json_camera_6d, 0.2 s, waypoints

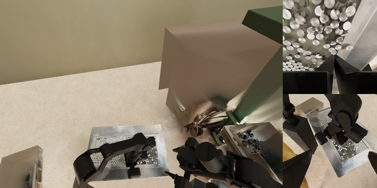R 119 262 530, -67 21 72, 44 -66 60, 86. L -80 391 772, -35 69 63, 25 72 -65, 0. Camera 847, -2 -67 -74
{"right": {"position": [0.119, 0.262, 0.530], "rotation": [-0.600, -0.719, -0.351, 0.444, -0.664, 0.601], "gripper": 0.086}, "left": {"position": [-0.080, 0.391, 0.772], "rotation": [0.904, 0.069, 0.422, 0.247, 0.721, -0.647], "gripper": 0.000}}

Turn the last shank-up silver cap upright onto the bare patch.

{"right": {"position": [0.119, 0.262, 0.530], "rotation": [-0.601, -0.718, -0.350, 0.444, -0.664, 0.601], "gripper": 0.086}, "left": {"position": [-0.082, 0.389, 0.776], "rotation": [0.904, 0.065, 0.422, 0.248, 0.724, -0.643], "gripper": 0.000}}
